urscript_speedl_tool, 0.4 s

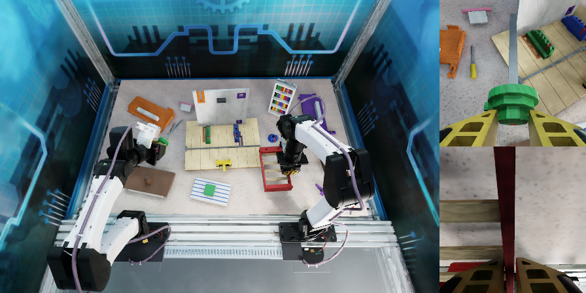R 244 859 357, 4 96 -26, 100 -3 4, 6. L -234 761 426, 39 64 66, 89 -8 -45, 21. Camera 942, -2 88 48, 100 2 0

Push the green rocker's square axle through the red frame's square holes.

speedl(in_tool([0.028, -0.256, -0.057, 0.04, 0.51, -0.28]), a=5) # right
rq_move(255) # right
speedl(in_tool([-0.035, 0.076, 0.061, -0.68, 0.24, 1.09]), a=5) # left
rq_move(255) # left
